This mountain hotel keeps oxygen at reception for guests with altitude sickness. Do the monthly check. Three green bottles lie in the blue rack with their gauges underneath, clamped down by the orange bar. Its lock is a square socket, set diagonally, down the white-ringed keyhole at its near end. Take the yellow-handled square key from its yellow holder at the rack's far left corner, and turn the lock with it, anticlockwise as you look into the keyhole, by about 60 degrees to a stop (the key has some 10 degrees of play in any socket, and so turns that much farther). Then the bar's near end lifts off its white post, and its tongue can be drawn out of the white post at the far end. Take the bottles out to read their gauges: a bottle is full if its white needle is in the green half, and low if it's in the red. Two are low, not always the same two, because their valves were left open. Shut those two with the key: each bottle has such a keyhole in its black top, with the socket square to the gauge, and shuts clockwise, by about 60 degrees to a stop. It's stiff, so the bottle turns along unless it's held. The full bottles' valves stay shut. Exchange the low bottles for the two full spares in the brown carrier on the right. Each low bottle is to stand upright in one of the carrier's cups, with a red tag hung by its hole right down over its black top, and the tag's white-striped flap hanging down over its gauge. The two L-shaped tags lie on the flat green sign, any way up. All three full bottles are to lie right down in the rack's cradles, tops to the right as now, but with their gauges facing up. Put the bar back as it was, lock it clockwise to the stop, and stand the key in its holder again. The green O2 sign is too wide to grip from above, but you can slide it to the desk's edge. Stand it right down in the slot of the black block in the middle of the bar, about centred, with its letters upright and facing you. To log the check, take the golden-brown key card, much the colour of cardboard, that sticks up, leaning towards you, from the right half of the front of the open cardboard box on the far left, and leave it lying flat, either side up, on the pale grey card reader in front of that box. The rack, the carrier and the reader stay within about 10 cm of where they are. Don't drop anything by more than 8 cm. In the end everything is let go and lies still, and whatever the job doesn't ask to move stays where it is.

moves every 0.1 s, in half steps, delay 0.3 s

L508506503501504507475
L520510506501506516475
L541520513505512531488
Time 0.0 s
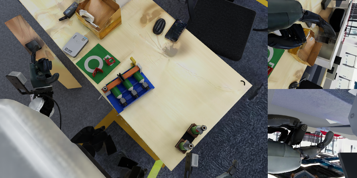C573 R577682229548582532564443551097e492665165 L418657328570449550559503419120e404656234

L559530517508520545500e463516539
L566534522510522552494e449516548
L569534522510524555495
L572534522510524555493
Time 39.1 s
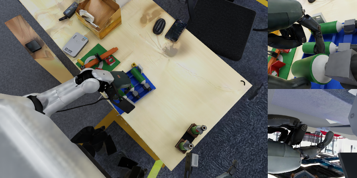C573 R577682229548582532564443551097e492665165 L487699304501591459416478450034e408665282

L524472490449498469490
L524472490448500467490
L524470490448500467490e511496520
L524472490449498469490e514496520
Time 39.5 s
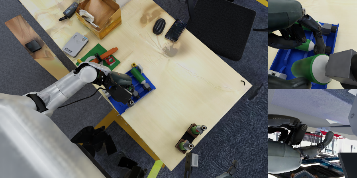C573 R577682229548582532564443551097e492665165 L491694300517569430411480458034e410665283

L523476489451500470490
L524476487452500471490
L526474486452500471490
L520482492466500480490
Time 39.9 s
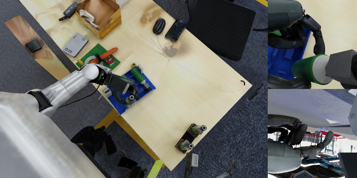C573 R577682229548582532564443551097e492665165 L496688296529530409407487466034e413664285

L516488496480500489490
L510492501493500493490
L506496506e500496514
L504498507e497498511
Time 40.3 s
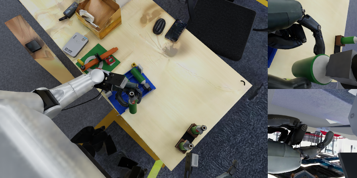C573 R577682229548582532564443551097e492665165 L499685293531500405405492469034e418663286

L501500507
L501500507
L503498506
L503498506
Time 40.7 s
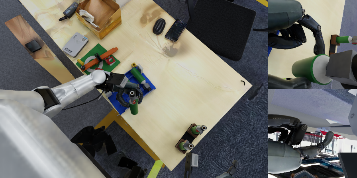C573 R577682229548582532564443551097e492665165 L499684292530498405405493470034e418663287

L501498504
hold
hold
hold
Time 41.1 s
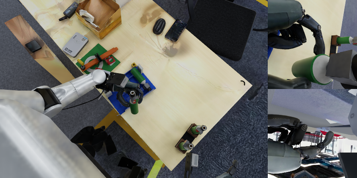C573 R577682229548582532564443551097e492665165 L500684293531499405405494470034e419663287

L509508486504498501490
L520516472507496501490
L537532435514492506490
L553546411521488507490
L560550393521488507490
L563550393524488507490
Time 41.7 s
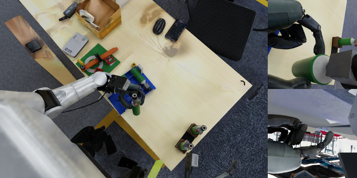C573 R577682229548582532564443551097e492665165 L504688288535507407407494464034e420664283

L556552403521488507490e529496458
L549552413517490506490e536492473
L524556448510498504490
L509548477
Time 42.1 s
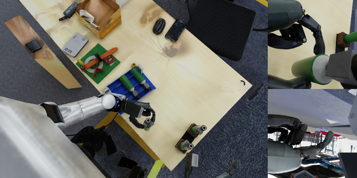C573 R577682229548582532564443551097e492665165 L517699269544525414412497453034e425664272

L503536497
L504520496
L503506497500500500534
L503500497500500500534
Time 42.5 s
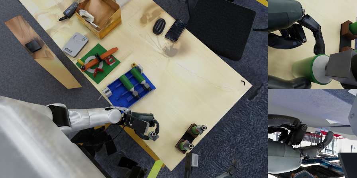C573 R577682229548582532564443551097e492665165 L520709262545530416412497452034e432662272

L500500497500500500525
L499502496500500500507
hold
hold
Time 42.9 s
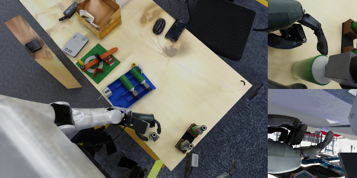C573 R577682229548582532564443551097e492665165 L520710262545530416413497452054e434661273

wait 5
L497486508
L493474516
L483458531
L476444541503500503500
